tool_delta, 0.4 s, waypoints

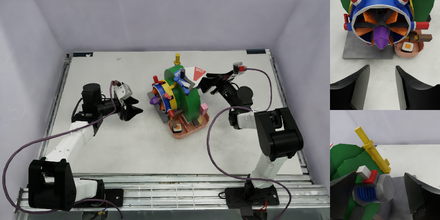R 149 765 611, -58 -19 79, 64 49 59, 81. L -126 783 484, 86 27 43, 44 0 -90, 43. Camera 971, -2 86 51, 100 2 0

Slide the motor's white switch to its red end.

R518534452500496500499 L500500500500500500501
